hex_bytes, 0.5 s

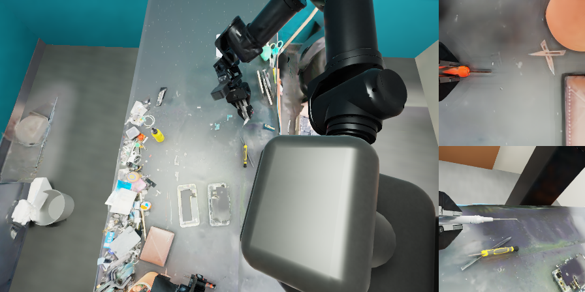R 109 751 353, 43 63 -65, -80 60 6, 9. L -78 877 -244, -1 100 0, 31 0 95, 12. Camera 897, 0 96 29, 100 0 0

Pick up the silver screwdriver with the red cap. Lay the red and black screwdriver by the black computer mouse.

96482C8658778B6881FFF8007FF80D8027F97EBBF3
